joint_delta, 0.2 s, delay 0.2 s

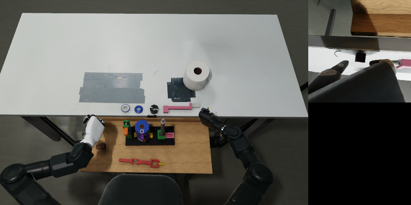R joints -52 -46 69 40 -123 9 -37, 578 -297 21, 76 -10 -64, 6 99 -9, 35, tips -17 85 195, -10 135 187, -19 101 133, -40 110 125, -61 122 120. L joints -51 62 -68 -35 84 22 -56, 437 273 126, 27 33 -91, 78 -62 1, 83, tips 61 65 156, 54 177 155, 50 112 118, 72 114 107, 94 120 97. Camera 77 -37 1145, 44 2 -90, 5 -100 0

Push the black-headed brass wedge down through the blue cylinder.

R505526499552496530481506t500501500i500500500 L500500500500500500500504t500500500i500499500m500500500r500500500
